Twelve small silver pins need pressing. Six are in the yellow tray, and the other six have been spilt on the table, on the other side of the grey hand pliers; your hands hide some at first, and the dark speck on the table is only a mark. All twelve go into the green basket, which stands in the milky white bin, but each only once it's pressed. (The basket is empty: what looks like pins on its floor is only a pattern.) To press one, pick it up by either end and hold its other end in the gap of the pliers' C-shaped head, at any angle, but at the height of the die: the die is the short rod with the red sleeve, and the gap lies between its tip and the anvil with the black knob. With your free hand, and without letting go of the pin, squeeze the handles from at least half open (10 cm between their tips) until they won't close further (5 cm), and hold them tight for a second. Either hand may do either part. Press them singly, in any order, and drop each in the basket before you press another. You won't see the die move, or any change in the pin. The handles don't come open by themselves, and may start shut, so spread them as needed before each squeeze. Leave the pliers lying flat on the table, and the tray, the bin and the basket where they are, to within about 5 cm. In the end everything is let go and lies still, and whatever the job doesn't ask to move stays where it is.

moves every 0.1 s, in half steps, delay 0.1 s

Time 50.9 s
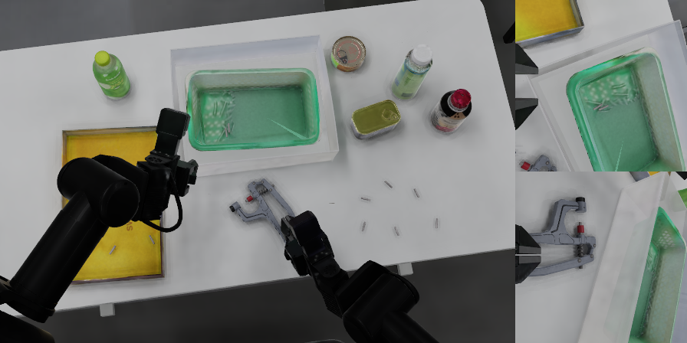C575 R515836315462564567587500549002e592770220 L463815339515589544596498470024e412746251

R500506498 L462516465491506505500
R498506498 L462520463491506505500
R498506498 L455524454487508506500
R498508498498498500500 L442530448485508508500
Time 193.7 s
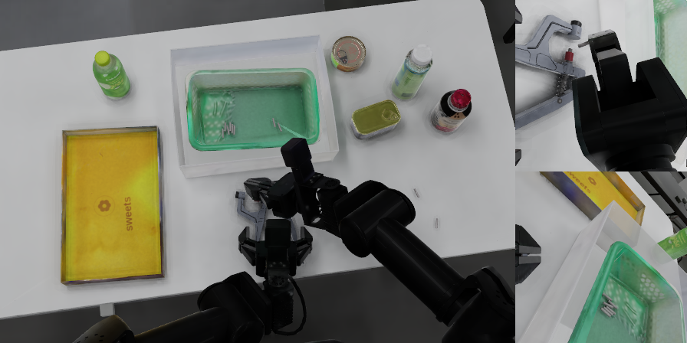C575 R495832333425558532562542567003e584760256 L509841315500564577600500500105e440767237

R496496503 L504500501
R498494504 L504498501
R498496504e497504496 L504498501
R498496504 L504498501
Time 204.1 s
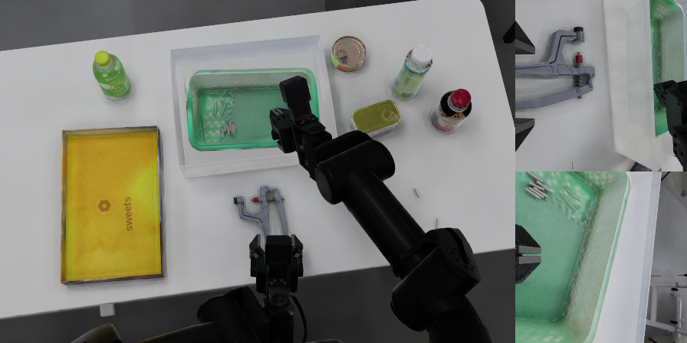C575 R510830373464571561591510541006e565750271 L510835307500564577600500500057e435767234

R507472489498500498517 L500498500500500500460
R515448476495502495500 L500498500500500500472
R512454483 L498500500500500500484
R517460476494500499500 L498500500500500500494
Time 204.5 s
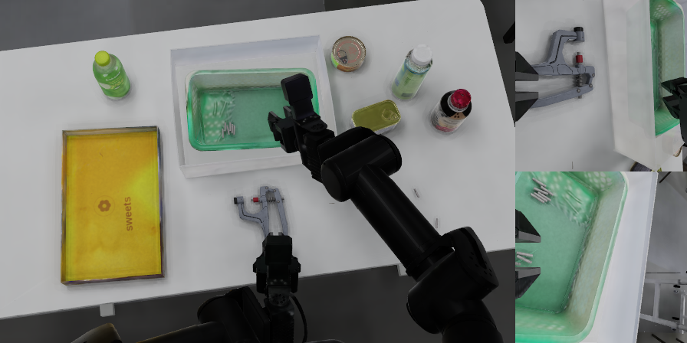C575 R512824370467573560591509540026e572751270 L510835306500564577600500500008e435767234

R527460461487500494500
R535448464489500493500 L500498500
R537458460491500495500 L500500500
R546476454489502495500 L500502500
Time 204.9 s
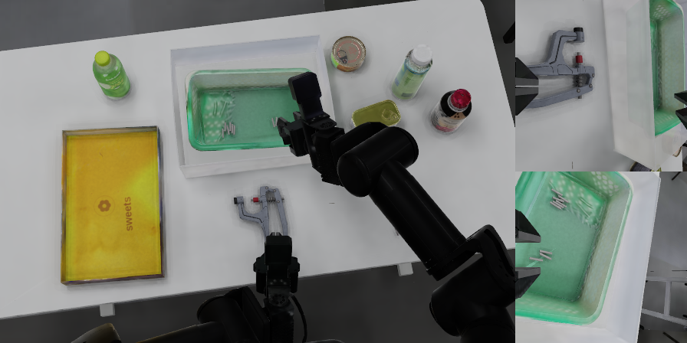C575 R517815363470579554591508540026e581751268 L510835306500564577600500500002e435767234

R553486448487502492500 L500504500
R551494450487502494500 L500504500500498500500
R552502452489502495500 L502504500
R557508451487502492500 L504504501
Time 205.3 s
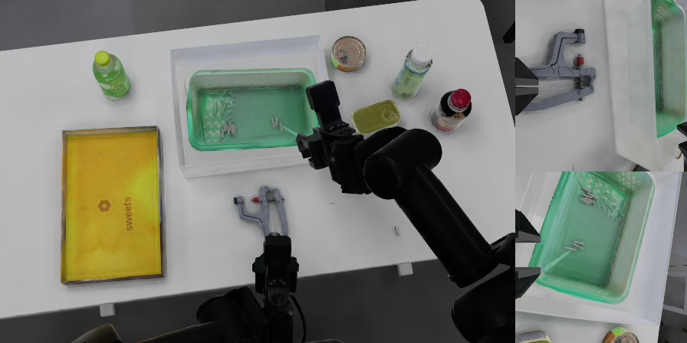C575 R527813353474585546592507538026e589752265 L509835306499564577600500501002e435767234

R555514451487502492500 L504504501500498500500
R554520455487502492500 L504502501
R554524453487500492500 L504502501500496498500
R554526455487502494500 L502502502
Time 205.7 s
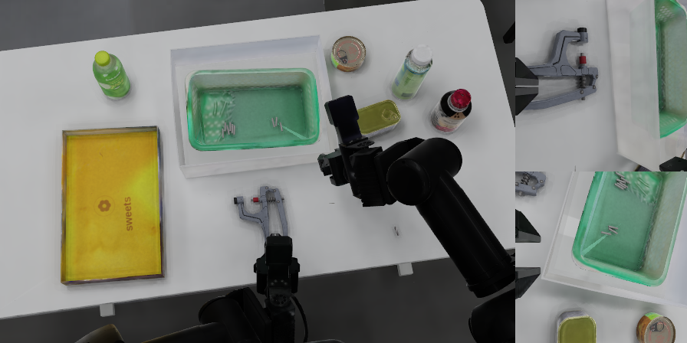C575 R538816343480590538593505536026e595752261 L509836306499564576600500502002e436768234

R554528455487502494500 L502504500
R554530455487502492500 L502504500
R554530455487502492500 L502504500500498500500
R554530455487502492500e534486486 L504502501
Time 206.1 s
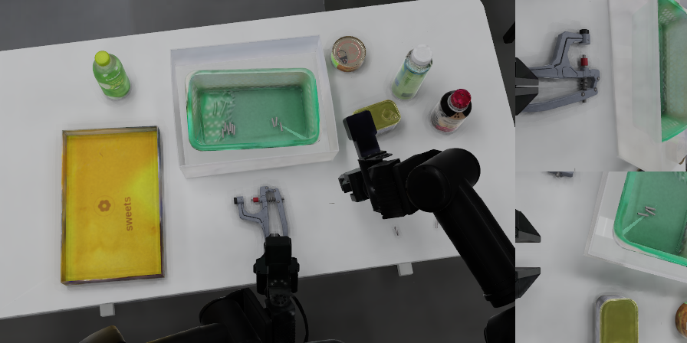C575 R549821334485594530594504535026e601752257 L509837306498565576600500503002e437768233

R554530455487502492500e534484488 L504502502500496500500
R556532455487500490500 L502504502
R554532455487500492500 L504504501
R550532454487502492500 L502504500
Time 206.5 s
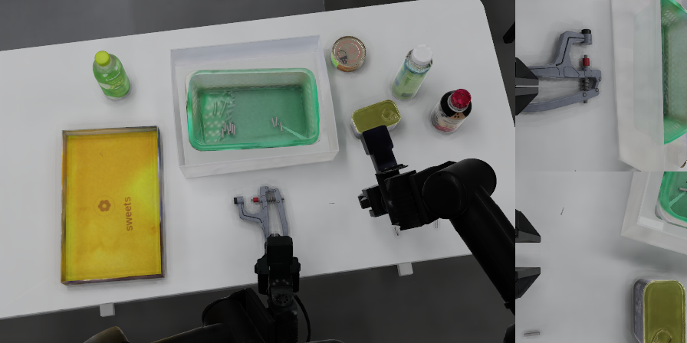C575 R560827325490597521594502534026e607750254 L509838306496565576600501505002e438768233

R534520470491502495500
R525516475492500497500e516486498 L504502501
R525516477492500497500e518484498 L504502501
R531516480495500495500 L504502501
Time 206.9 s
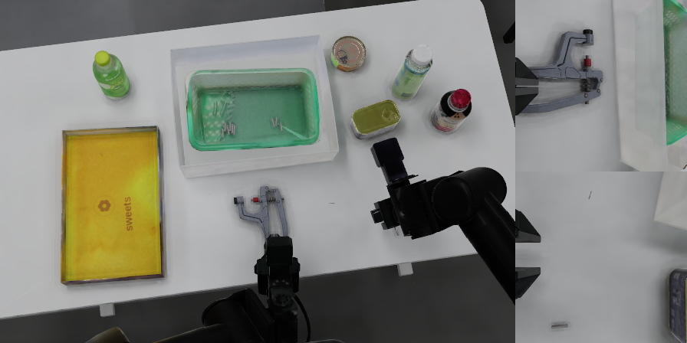C575 R566831318493599515594502533026e610748252 L509839306496565576600501505002e439769233

R520510484496502498500
R518508486 L504500501
R512508487496500498500
R511508489
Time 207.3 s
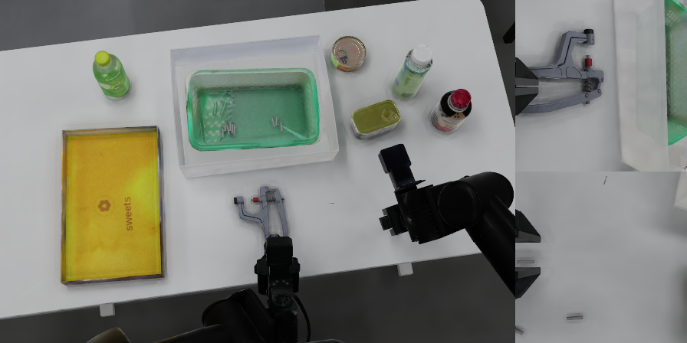C575 R570833315495599512594501533026e612747251 L509839306496565576600501505002e439769233

R509508489e510488503
R511508489496500499500e512486504 L502502500
R513504492
R506500497
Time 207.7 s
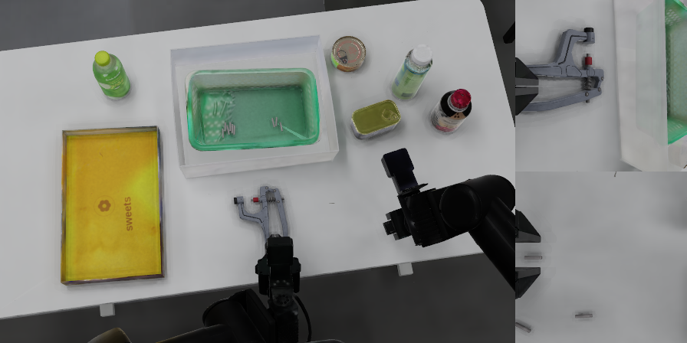C575 R572835313496599510594500533026e613746251 L509840306496565576600500505002e439769233

R504502499
R498502498
hold
hold
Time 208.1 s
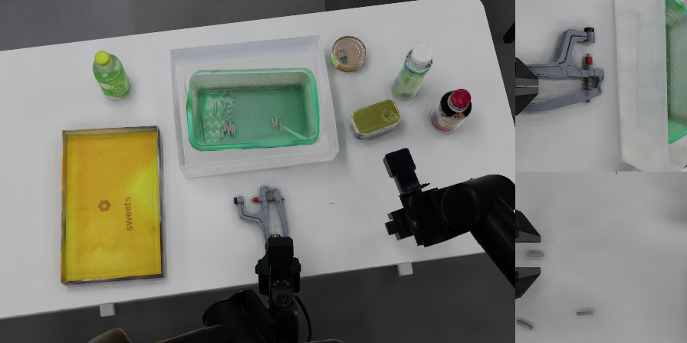C575 R573835313496599510594500533026e614745251 L510840306496565576600500505002e439769233

R498506502500500500490 L500502498500500500540
R497510506500500500490 L501504496500500500540
R495514507500500500493 L501504494500500500540
R495514509 L501504494500500500532
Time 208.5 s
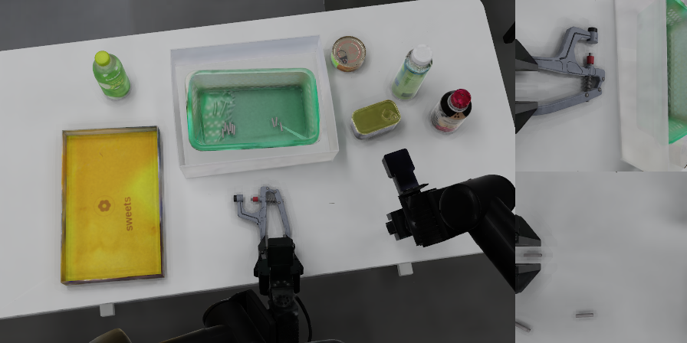C575 R573836314496599510594500533017e613746252 L510840306496564576600500505037e439769233

R495518509 L501502494500500500520
R497520508 L501502496500500500510
R497512506
R499508504 L500494498
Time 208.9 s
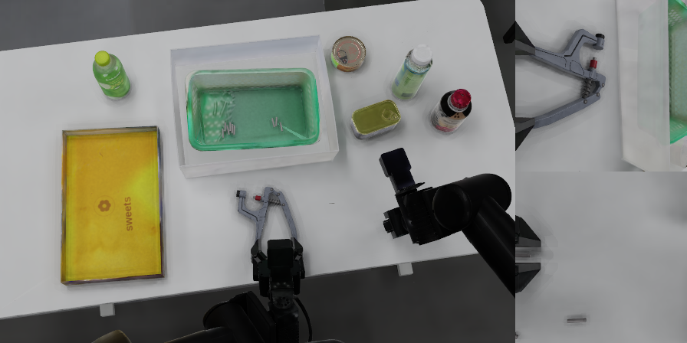C575 R572840315496599510594500533017e611747253 L510840305496564576600500505062e439769232

R499508504 L500488498
R500510502 L498484500
R498510502 L496486501
R498508502 L496484503
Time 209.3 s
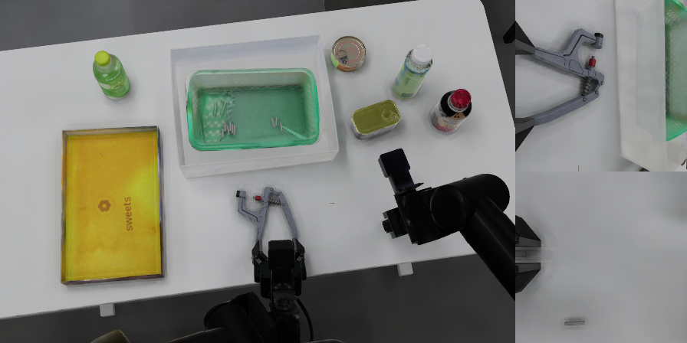C575 R572842315496599510594500533017e610747253 L510838305497565576600499505062e439769232

R498506502 L496486503
L496492503
L496498503
L496500503
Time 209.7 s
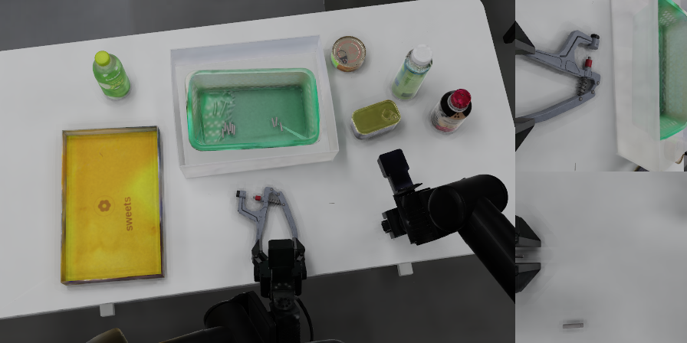C575 R572843315496599510594500533017e610748254 L510836305497564576600499505062e438769233

L496500503
L496500503
L498500502
hold
hold
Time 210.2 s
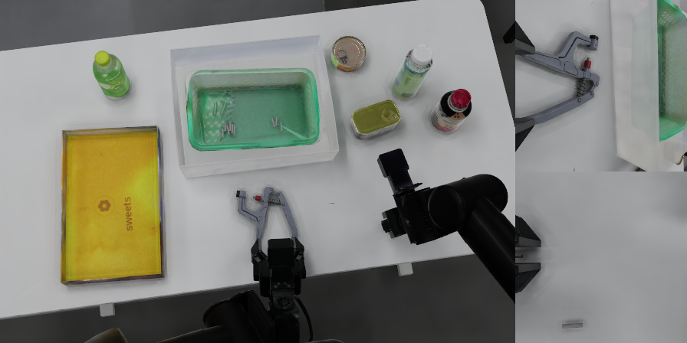C575 R572843316496599510594500533017e609748254 L510836305496564576600500505062e438768233

hold
R502500500498500500494 L500500500500500500540
R500500500498500500494 L500498500500500500540
R502500500500500498492 L499500504500500500532
R504500499500500498493 L501502506500500500514
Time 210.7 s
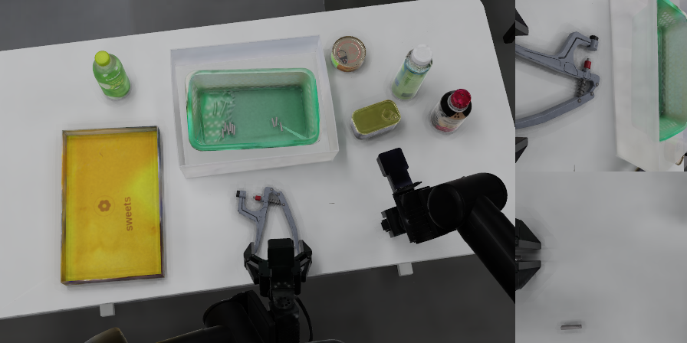C575 R572843316496599510594501533011e609747254 L510836305496564576600500505096e438768233

R490474501501498504495 L501502508500502500505
R477446503505498509500 L505502507
R454450516510496515500 L505502509
R437470518512492520500 L505502507
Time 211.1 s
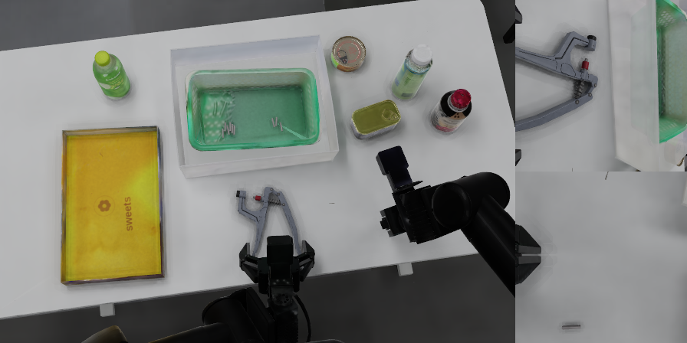C575 R568837316492599512594503534003e611747253 L509837307496564576600500505105e438768234

R434480514510492519500 L505500507
R432484513510492519500 L505502507
R428490515512492520500 L505502507500502498500
R426494513512492520500 L505502507
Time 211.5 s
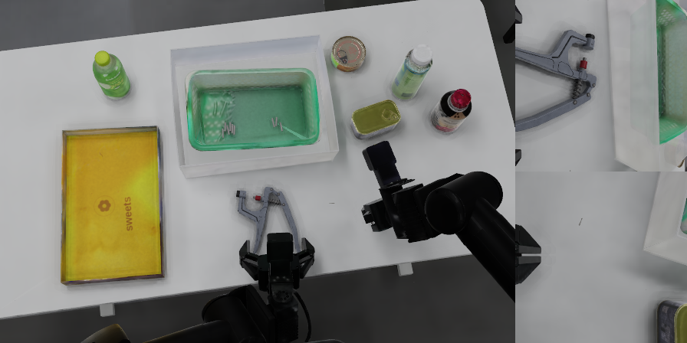C575 R555833320477596519591514540003e611747252 L509837308497564576600500504105e438768234

R426494511510492519500 L503502508500502500500
R426494511510492519500 L505502509
R426494513510492519500 L507500509
R428494511510492519500 L505502509500504498500
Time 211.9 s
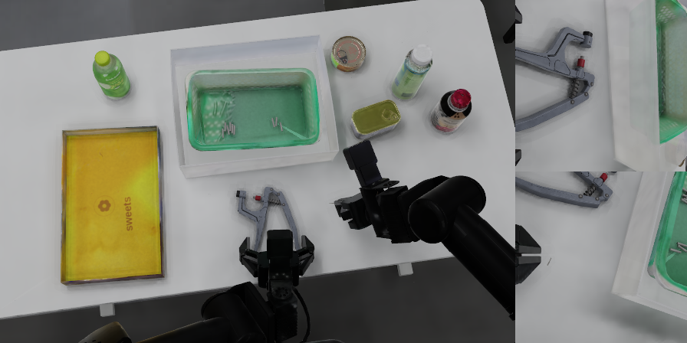C575 R541832323463590525586523546003e608750252 L509838310497564576600501503105e439768235

R428494513510492519500 L505502509
R430496511510492519500 L501502508
R430496513510492519500 L501504510
R428496513510492519500 L505504511
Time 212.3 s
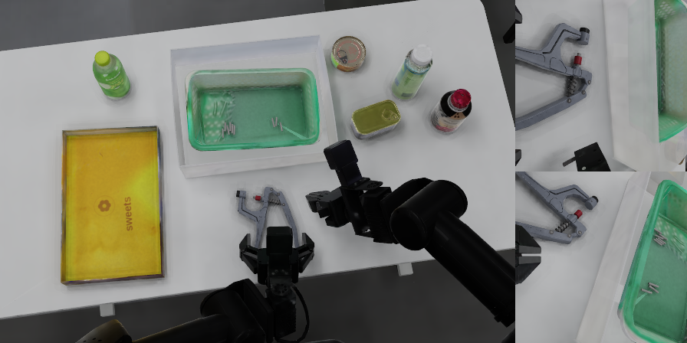C575 R526830326449581529579531553003e604753253 L510839311498564577600500502105e439768236

R430496513510494517500 L507502511500502500500
R430496515510494519500e462524501 L507502509
R429498517510492519500 L505502511
R437500516508494517500 L505502509500502498500
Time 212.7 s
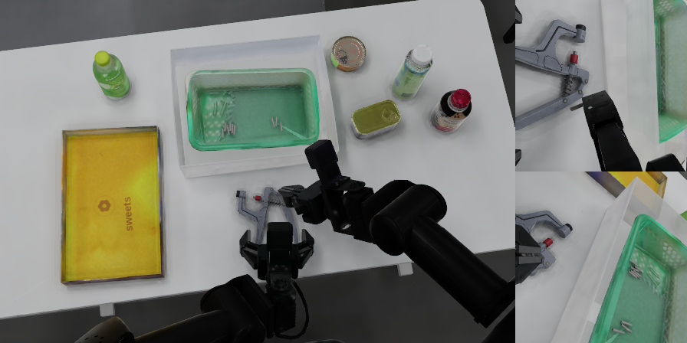C575 R512830329437571531571537560003e598756253 L510840313499564576600500501105e440767237

R461500509505498511500 L505500507
R468502512503498508500 L503500504
R468504514505496509500 L505500505
R468504512505498507500 L505500505500502500500
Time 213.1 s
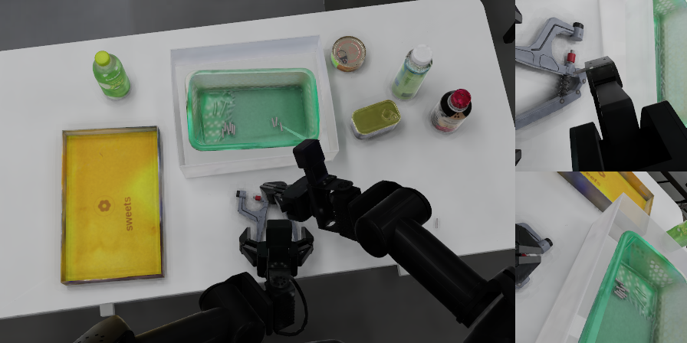C575 R503830331430564532566540564003e592759254 L510840315499564577600500501105e440767237

R474502511503498506500 L505500505
R481502510501498506500 L504500502
R485500510 L506500501
R485500510502500502500 L506500501
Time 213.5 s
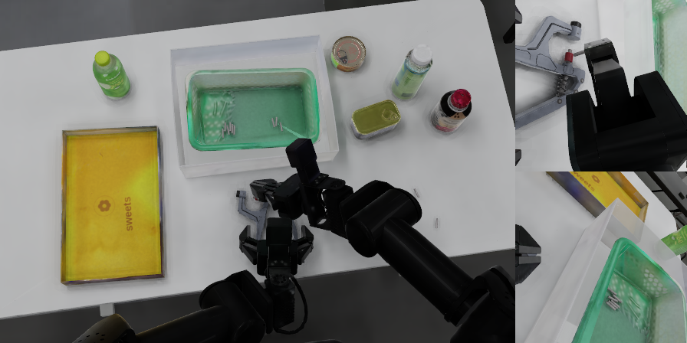C575 R498832333427560532563542566003e587760255 L510840315499564577600501500105e441767238

R483498510503498504500 L506500503
R485500508 L504500502
R487500506501500504500
R491496505
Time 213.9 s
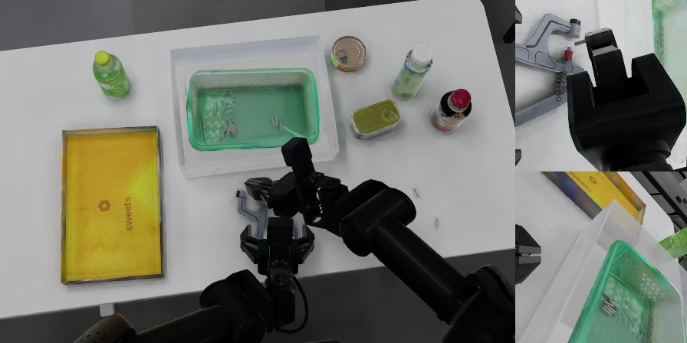C575 R496832334425558532561542567003e585760256 L510840316500564577600500500105e441767238

R498498504 Le497496510
Le497496510
hold
hold
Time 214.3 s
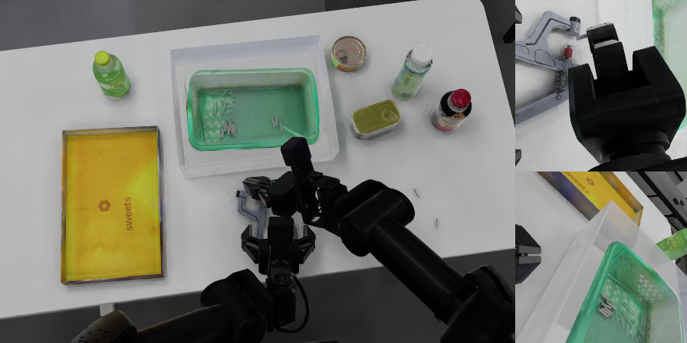C575 R495832334425557532561543567003e584760256 L511840316500564576600500500105e441767239

hold
hold
hold
hold
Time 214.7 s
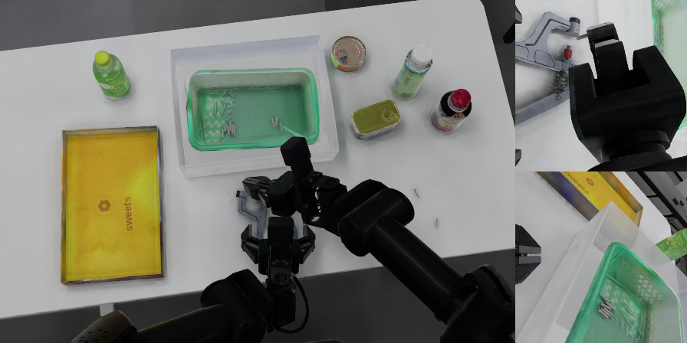C575 R495832334424557532561543567003e584760256 L511840316500564577600500500105e441767239

hold
hold
R500508500 L500506500
R500516500 L500510498
R500518500 L503510494
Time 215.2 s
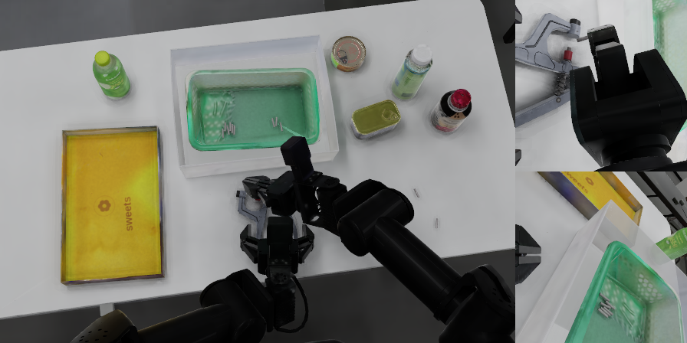C575 R495833334424557532561543567003e583760256 L510841316499564577600500500105e441767239

R498516498 L505508493
R498516500 L505510491
R498516500 L505510493
R498512500 L505508493
